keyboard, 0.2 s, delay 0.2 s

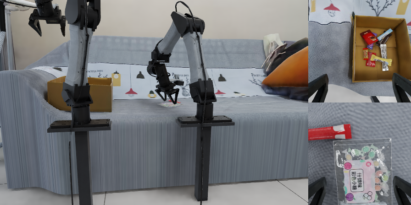R 82 195 1145, 29 94 18, 47 2 -88, 97. L -434 -122 969, -11 77 63, 98 -2 19, 90. Camera 226, 0 18 98, 100 0 0

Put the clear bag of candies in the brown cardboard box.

-
